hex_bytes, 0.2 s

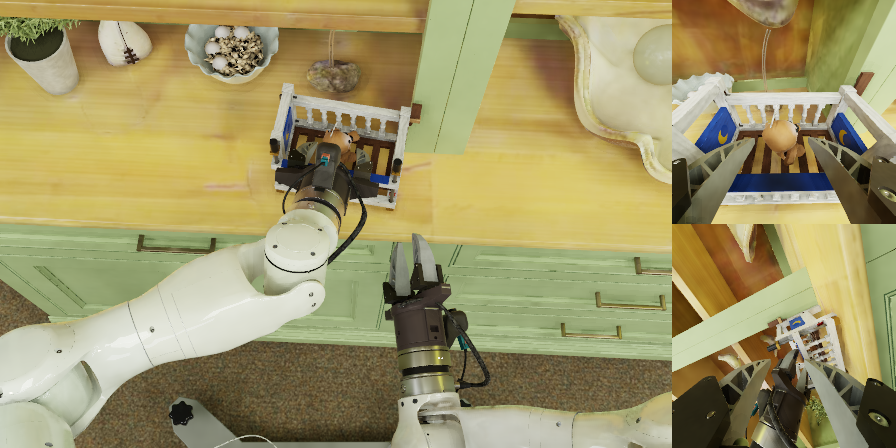R 105 942 375, -8 -5 100, -44 90 1, 38. L 0 939 531, 15 48 86, 98 1 -18, 61. Camera 1048, 0 92 40, 100 0 0

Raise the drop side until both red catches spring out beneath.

7068A28AD86986AA657EC8107B36C17F88037FF355
